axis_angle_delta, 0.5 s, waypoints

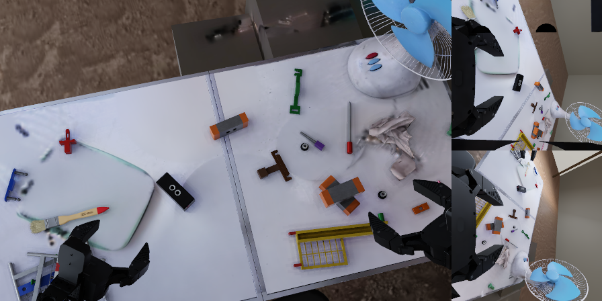R 259 -347 218, 77 22 -60, 26 -97 -2, 108. L 384 163 112, 56 -52 -65, -69 -72 -2, 108. Camera 150 21 1112, 32 -11 -94, -33 -94 0

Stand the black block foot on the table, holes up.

left position: 7.6 -12.1 -8.5; rotation: 0.18 0.17 -0.97 19.5
